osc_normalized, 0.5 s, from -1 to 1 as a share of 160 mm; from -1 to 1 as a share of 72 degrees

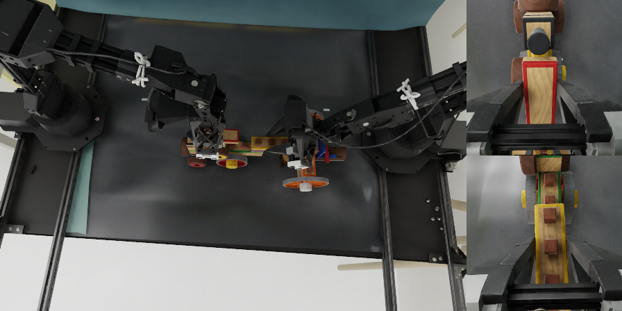R -73 -96 124, -5 73 -68, 100 7 0, 31. L -78 46 163, -1 2 -100, 100 2 -1, 30. Camera -307 -14 811, 27 1 -96, 7 -100 1

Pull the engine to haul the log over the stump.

[0.002, -0.001, -0.005, 0.000, 0.000, 0.000, 1.00, 0.001, 0.003, 0.005, 0.000, 0.000, 0.000, 1.00]
